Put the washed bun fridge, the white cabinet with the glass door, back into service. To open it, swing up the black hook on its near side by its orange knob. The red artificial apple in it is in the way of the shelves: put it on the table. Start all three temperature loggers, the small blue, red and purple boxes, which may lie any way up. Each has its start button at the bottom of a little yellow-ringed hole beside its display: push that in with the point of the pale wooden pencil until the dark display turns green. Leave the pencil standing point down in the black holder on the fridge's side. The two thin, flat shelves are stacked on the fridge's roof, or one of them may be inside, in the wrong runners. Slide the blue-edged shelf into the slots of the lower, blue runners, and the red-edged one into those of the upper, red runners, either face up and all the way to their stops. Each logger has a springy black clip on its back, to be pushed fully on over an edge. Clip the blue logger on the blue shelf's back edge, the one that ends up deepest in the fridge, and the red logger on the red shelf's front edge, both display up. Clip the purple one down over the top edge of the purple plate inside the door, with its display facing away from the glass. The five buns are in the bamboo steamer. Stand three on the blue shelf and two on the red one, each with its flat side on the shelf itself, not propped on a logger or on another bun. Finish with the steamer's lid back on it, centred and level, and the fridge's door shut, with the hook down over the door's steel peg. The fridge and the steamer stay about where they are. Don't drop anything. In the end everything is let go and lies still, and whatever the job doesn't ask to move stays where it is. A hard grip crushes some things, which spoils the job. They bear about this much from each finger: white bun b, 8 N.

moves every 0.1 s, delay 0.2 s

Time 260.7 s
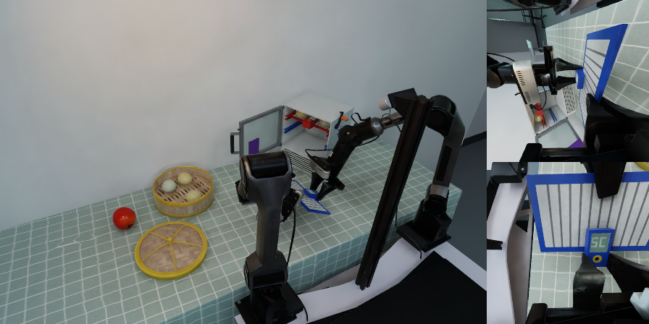C534 R559690473458587476451501587034 L541679464567550556456586476005

R499500500500501501516
R502501501
R503502502
R503503502
R503503501
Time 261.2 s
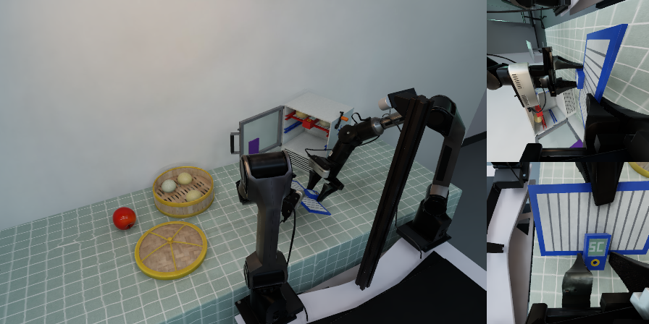C534 R557689473455586475452501588051 L541679464567550555455586476005

R510490505
R517477508
R516477506
R519476511500506499500
R522476516501511499500
R526477520501518500500
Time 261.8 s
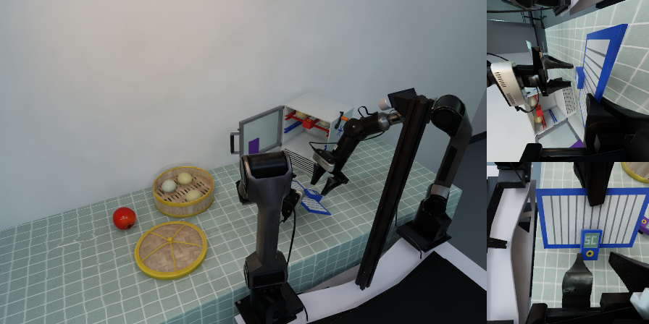C534 R562682475455586477453499588051 L541679464567550555455586476005

R529482520500522500500
R529489517500521500500 L501494514502498495496
R526492515500520500500 L503489528505497491496
R521493514500518500500 L504484538507495489496
R520493514500518501500 L503481544509494487496
